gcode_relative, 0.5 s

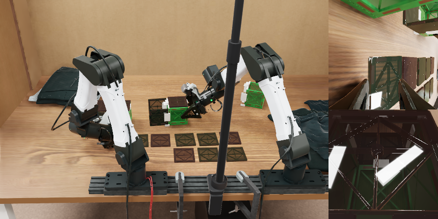R 387 80 42, -5 84 -54, 100 7 1, 78. L 244 297 25, 49 -70 -53, 5 -58 81, 33. Camera -862 171 862, 84 -1 -54, -1 -100 0

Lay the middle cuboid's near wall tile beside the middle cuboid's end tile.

T1 G91 G1 X0.0 Y0.0 Z0.0 A0.0 B0.0 C0.0 S68.1
T2 G91 G1 X0.7 Y-20.4 Z44.0 A2.5 B2.7 C2.2 S34.7
